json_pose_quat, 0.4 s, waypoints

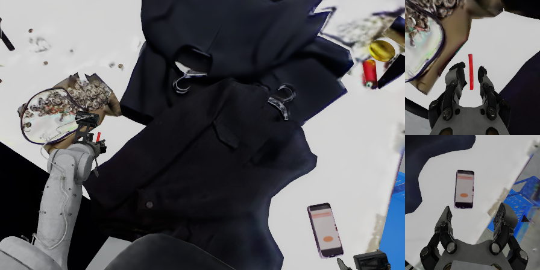R 378 -386 114, 66 40 -64, 61 -78 15, 99. L 330 498 14, 48 31 -82, 34 -93 -14, 27. Camera 189 1 1012, 32 17 -93, 47 -88 0
{"right": {"position": [0.378, -0.386, 0.114], "rotation": [0.073, -0.844, -0.326, -0.419], "gripper": 0.099}, "left": {"position": [0.330, 0.498, 0.014], "rotation": [0.120, -0.942, -0.148, -0.275], "gripper": 0.027}}

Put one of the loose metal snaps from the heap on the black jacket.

{"right": {"gripper": 0.100}, "left": {"position": [0.341, 0.514, 0.072], "rotation": [0.119, -0.940, -0.181, -0.264]}}
